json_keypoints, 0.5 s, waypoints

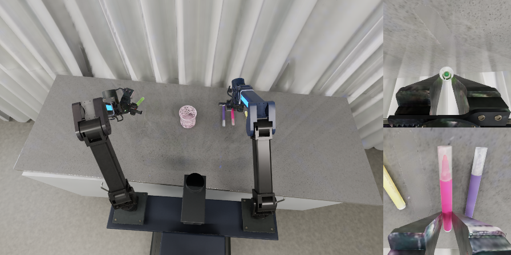R 534 -194 40, 24 1 -97, 0 100 1, 14. L 490 333 91, 62 -27 -74, 36 93 -4, 14. Camera -88 9 1015, 45 2 -89, 5 -100 1
{"right": {"points": [505.8, -195.6, 156.4, 534.5, -211.3, 39.7, 534.4, -177.2, 40.0]}, "left": {"points": [416.4, 365.0, 180.3, 496.3, 348.7, 90.6, 484.2, 316.9, 92.0]}}

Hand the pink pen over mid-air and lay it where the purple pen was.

{"right": {"points": [506.3, -196.4, 158.8, 535.4, -205.7, 42.3, 535.4, -185.7, 42.5]}, "left": {"points": [420.5, 177.8, 305.2, 445.5, 177.1, 187.4, 442.3, 157.4, 188.5]}}
